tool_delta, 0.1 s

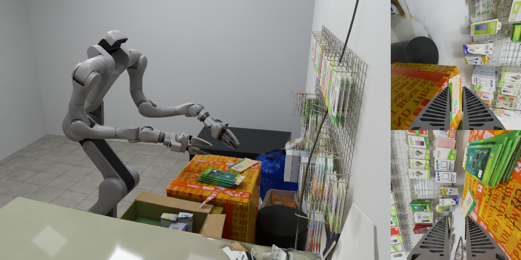R 69 749 1761, 97 25 -1, -25 97 1, 38. L 230 792 1918, 65 43 -63, 32 -90 -29, 27. Camera 855, 0 34 94, 100 0 0

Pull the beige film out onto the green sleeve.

R500500500500500500501 L495512472501499500513
